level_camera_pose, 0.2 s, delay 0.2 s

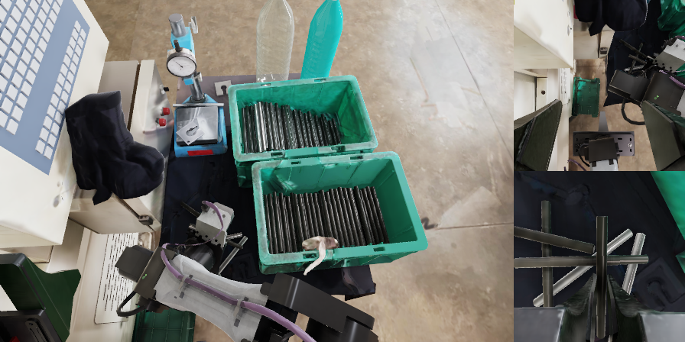R -87 675 138, 31 69 65, 91 -3 -41, 10. L -246 337 35, -4 59 81, 100 0 4, 87. Camera 706, 0 90 44, 100 0 0
R478669284531569565591497459010 L439584259496559581600500504087

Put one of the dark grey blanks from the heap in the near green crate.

R478659283524569568592507461000
